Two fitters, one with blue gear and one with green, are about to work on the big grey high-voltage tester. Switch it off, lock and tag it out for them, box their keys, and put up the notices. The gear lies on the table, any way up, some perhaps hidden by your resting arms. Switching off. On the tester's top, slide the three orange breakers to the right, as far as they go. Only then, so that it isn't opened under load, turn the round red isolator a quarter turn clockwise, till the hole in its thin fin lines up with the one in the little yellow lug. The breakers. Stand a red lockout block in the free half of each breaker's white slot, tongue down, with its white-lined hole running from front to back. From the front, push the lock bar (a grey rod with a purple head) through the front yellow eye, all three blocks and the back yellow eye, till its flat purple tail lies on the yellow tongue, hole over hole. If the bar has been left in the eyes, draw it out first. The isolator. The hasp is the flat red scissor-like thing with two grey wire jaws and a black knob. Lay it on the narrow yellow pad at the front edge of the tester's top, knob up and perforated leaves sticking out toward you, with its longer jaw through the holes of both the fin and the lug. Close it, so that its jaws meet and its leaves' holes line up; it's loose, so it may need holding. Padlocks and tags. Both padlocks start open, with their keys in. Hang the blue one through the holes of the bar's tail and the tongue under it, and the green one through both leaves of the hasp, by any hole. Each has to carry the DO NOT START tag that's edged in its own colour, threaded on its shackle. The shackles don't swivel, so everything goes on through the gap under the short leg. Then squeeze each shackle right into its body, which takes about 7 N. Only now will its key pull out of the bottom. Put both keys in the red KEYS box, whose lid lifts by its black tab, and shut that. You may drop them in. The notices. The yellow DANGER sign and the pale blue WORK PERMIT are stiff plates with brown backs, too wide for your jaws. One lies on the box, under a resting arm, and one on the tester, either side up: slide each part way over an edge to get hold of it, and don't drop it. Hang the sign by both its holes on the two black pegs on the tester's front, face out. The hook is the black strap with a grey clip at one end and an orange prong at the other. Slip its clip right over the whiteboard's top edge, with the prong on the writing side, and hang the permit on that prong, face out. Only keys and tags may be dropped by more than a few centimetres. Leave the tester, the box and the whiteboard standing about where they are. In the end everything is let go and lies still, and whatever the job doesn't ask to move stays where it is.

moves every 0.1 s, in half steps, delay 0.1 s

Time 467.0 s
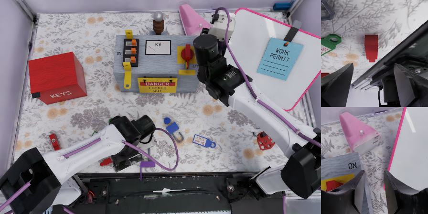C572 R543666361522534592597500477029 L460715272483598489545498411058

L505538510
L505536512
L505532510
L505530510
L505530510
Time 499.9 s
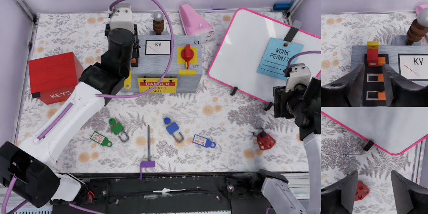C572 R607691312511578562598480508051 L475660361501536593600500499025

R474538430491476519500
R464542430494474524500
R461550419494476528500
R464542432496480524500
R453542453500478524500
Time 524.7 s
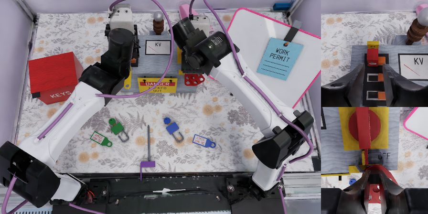C572 R527675342506585552600495496014 L475661361501536593600500499025

R484500493
R484500495500496506490
R484500495500496504490
R486500495
R486500495
R486500495500496506490
R486500495500496506490
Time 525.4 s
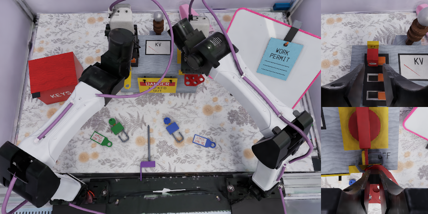C572 R527675342507585552600495496013 L475661361501536593600500499025

R486500495
R488500495
R488500495
R488500497
R488498497
R488496497
R488498497
R488496499
R488496499
R488496499
R488496499
R490496499
R494494502
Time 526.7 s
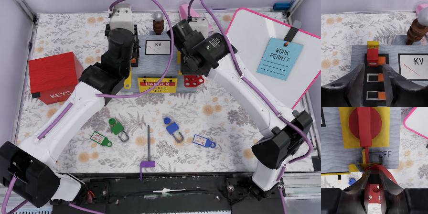C572 R523675341501586551600499500013 L475661361501536593600500499025

R528496508500506494490
R530498506498506496490
R534498504498506494490
R536498504498506494490
R536498502498506494490
R538498502498506494490
R540498503498506494490
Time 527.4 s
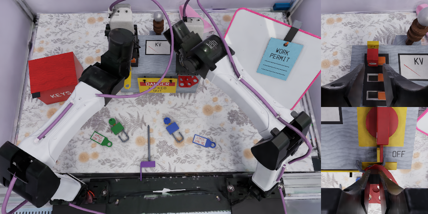C572 R522675341500585552600500500013 L475661361501536593600500499025

R542496503498506494490
R544496503498506494490
R544496503499506492490
R546496503499506492490
R548496503499506490490
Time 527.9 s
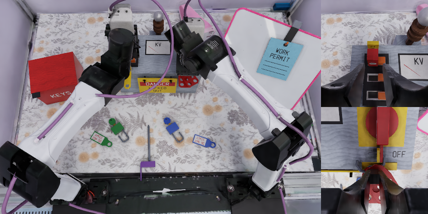C572 R522675341499585552600501500013 L475661361501536593600500499025

R548496503499506490490
R550496503499506490490
R552496503499506490490
R554496503499506490490
R554496503499508490490
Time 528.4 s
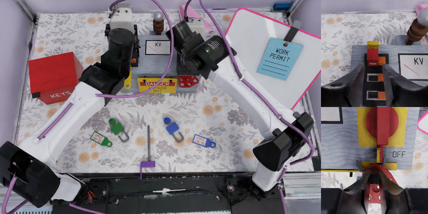C572 R522675341498585552600502500013 L475661361501536593600500499025

R556496504499508488490
R556496504499508488490
R556496504499508486490
R556496504499508486490
R556496504499508486490
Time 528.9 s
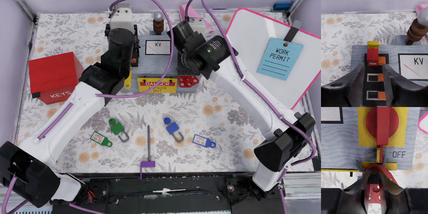C572 R522675341497586552600504501013 L475661361501536593600500499025

R552498501499508486490
R546498499499506486490
R538498500501506488490
R528498502503504488490
R518498503503504492490
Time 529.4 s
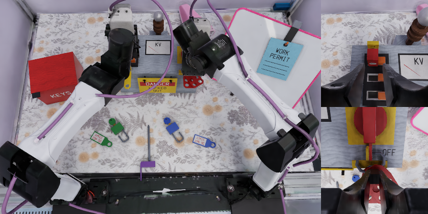C572 R527675340500587550600500499013 L475661361501536593600500499025

R510498505502504494490
R504498504
R500496506
R496496506
R494496506
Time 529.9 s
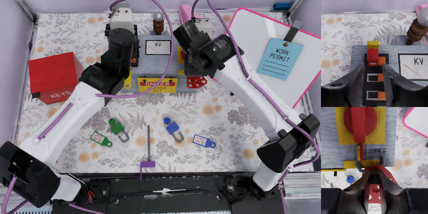C572 R529675340504586550600497498013 L475661361501536593600500499025

R494496506
R494498504
R494502502
R496506502
R496506502
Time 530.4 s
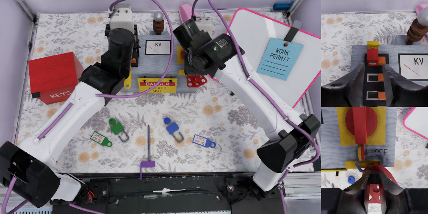C572 R529674341503586551600497498013 L475661361501536593600500499025

R496504502
R496504502
R496504502
R498508500
R498508500
R500508500
R500506500
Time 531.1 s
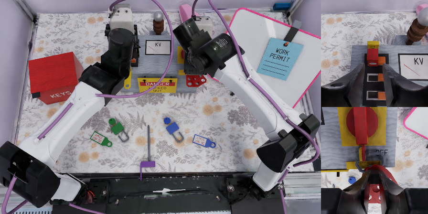C572 R529674341503586551600498498014 L475661361501536593600500499025

hold
hold
hold
hold
R500502498
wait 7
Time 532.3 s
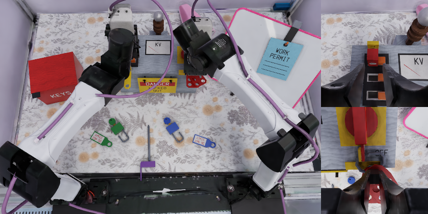C572 R529675341504586551600497498014 L475661361501536593600500499025

hold
R496498500
R494498500
R494498500
R492498501
R492498501
R492498501
R492498503
R490498503
R488496503
R486496503
R486494503
R486494501
R484494499
R482494499502498500490
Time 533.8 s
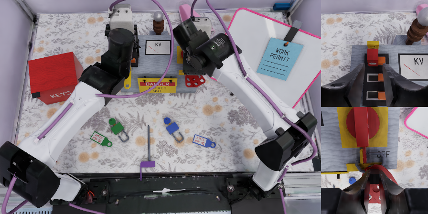C572 R528675341503586551600498497014 L475661361501536593600500499025

R482494499
R480494499
R482494499
R484496499
R490496499
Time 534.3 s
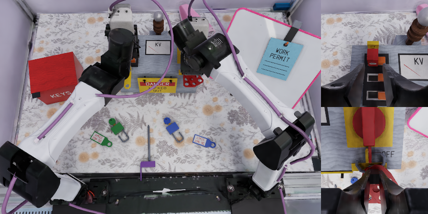C572 R526675341503586551600498498014 L475661361501536593600500499025

R492496499
R492496499
R492496499
R494496500
R498496498
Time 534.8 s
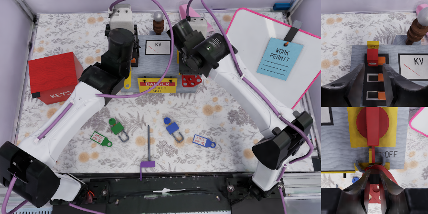C572 R525675341502586551600498499014 L475661361501536593600500499025

R504496498
R506498498
R506500500
R504498500
R504498500
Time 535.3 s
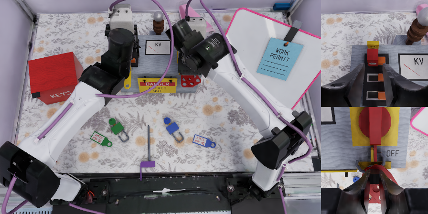C572 R524675341502586551600498498014 L475661361501536593600500499025

R504498500
hold
hold
hold
R500500500500500500517
R500500500500500500517
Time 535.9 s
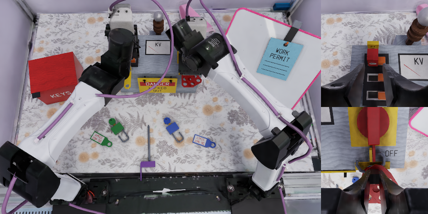C572 R525675341503586551600498498014 L475661361501536593600500499025

R500500500500500500516
hold
hold
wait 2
R500482496
R501466490
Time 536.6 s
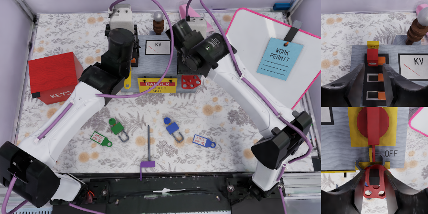C572 R525675341503586551600497498029 L475661361501536593600500499025

R499448482500498500540
R500442476498498500540
R502482468496484498540
R506518466496474496519
R508540468494474494514
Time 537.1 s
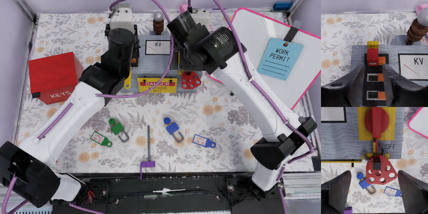C572 R525667338502585552600497501080 L475661361501536593600500499025

R497524478500472502506
R487500491509472511500
R485500489509472513500
R487502489509474513500
R484500495507476512500
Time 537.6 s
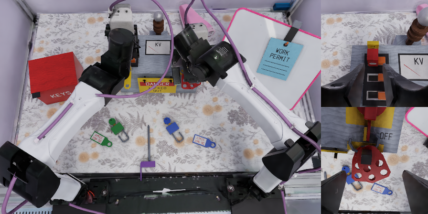C572 R528673334498586551599494513085 L475661361501536593600500499025

R484504495507478510500
R484504495507478510500
R488504493505480510500
R488498495505482510500
R486490499505486510500
